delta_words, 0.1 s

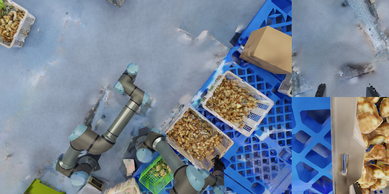R 617 1431 -691, 33 88 36, -76 2 65, 16. L -125 1403 -100, -20 90 -39, -72 13 68, 49. Camera 1749, 1 99 -13, 100 -1 0

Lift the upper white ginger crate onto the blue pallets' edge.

R right 8 up 3 near 6 tipaway 0 close 16 L tipaway 0 close 1
